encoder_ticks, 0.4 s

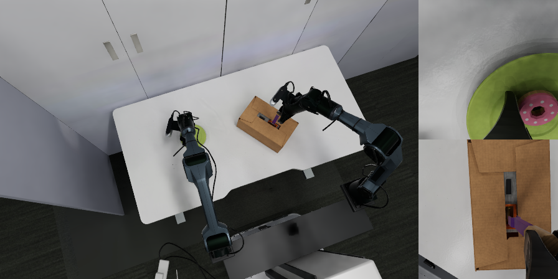R joints 25 106 -83 2 51 -11, 391 -109 280, 26 18 -95, 58 -82 0, 16. L joints -4 154 -117 1 55 -65, 495 276 25, 1 0 -100, 87 -49 0, 49. Camera 48 321 1455, 26 -9 -96, -32 -95 0
2331,3255,1106,2076,2633,1924,16,1998,3805,711,2062,2669,1305,49

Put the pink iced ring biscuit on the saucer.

2331,3255,1106,2076,2633,1924,0,1978,3732,783,2164,2561,1277,54
